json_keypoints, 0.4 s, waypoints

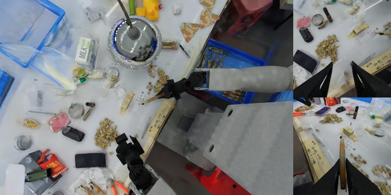R 339 -39 63, 52 64 -57, 78 -62 1, 16. L 374 225 126, 52 -20 -83, -51 -85 -12, 51. Camera 358 54 868, 4 -7 -100, -87 -49 0
{"right": {"points": [277.2, -115.9, 131.3, 324.9, -27.7, 63.0, 353.3, -50.3, 63.3]}, "left": {"points": [311.9, 249.3, 225.2, 356.2, 195.2, 121.4, 392.4, 255.5, 129.6]}}

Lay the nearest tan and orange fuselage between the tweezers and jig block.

{"right": {"points": [291.6, -84.1, 127.1, 336.6, 4.4, 58.2, 360.0, -12.2, 58.2]}, "left": {"points": [315.4, 241.7, 218.6, 346.9, 192.0, 109.1, 383.8, 245.0, 114.9]}}
